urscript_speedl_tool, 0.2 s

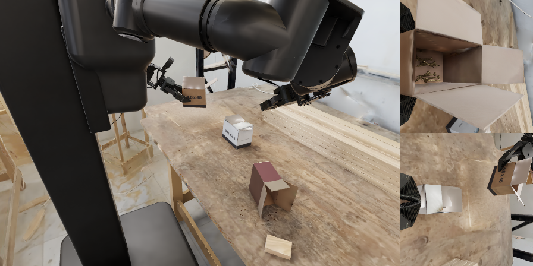R 232 350 764, -31 65 70, 91 0 41, 0. L -48 463 1122, 84 55 -4, -5 -1 -100, 65. Camera 576, 0 51 86, 100 0 0

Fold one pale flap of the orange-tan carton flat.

speedl(in_tool([0.000, 0.000, 0.000, 0.00, 0.00, 0.00]), a=5) # right
rq_move(255) # right
speedl(in_tool([0.210, 0.056, 0.139, -0.57, 0.00, 0.38]), a=5) # left
rq_move(97) # left
